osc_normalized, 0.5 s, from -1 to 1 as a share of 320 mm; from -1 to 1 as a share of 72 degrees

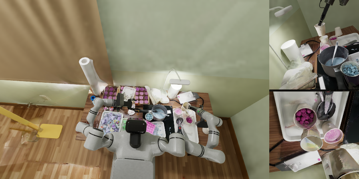R 380 -462 233, 66 14 -74, -1 98 18, 6. L 352 21 255, 24 -82 -52, -94 -6 -35, 65. Camera -171 5 1347, 53 2 -85, 6 -100 1

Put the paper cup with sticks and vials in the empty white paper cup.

[0.001, -0.167, -0.050, -0.031, 0.039, -0.107, 1.00, 0.001, 0.001, 0.001, 0.000, 0.000, 0.000, -1.00]
